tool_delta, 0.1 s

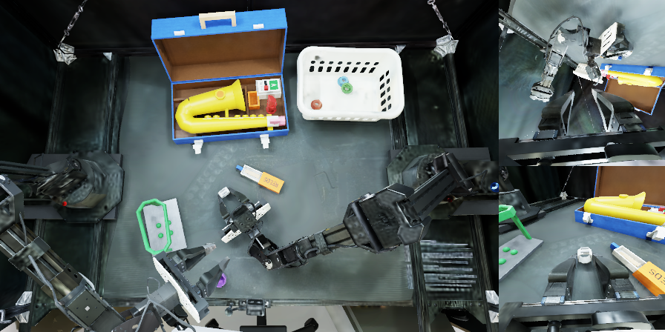R -84 837 107, -58 25 77, 80 -1 60, 28. L -78 650 -41, 71 46 53, -70 41 58, 36. Camera 860, -2 98 22, 100 2 0

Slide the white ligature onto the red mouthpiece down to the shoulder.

R536505493503494496472 L500500500500500500501
